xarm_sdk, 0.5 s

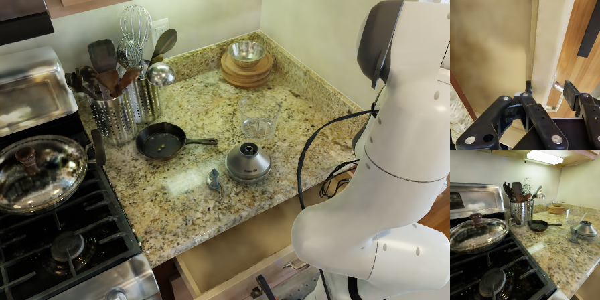R 186 -148 -57, 30 44 -85, -94 -4 -35, 45. Camera -168 362 859, 61 -32 -72, -47 -88 0
arm.set_servo_cartesian([186.0, -147.9, -56.5, -157.7, 23.4, -78.3])
arm.set_gripper_position(439)

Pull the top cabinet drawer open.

arm.set_servo_cartesian([181.9, -144.5, -56.6, -158.5, 23.1, -78.2])
arm.set_gripper_position(436)
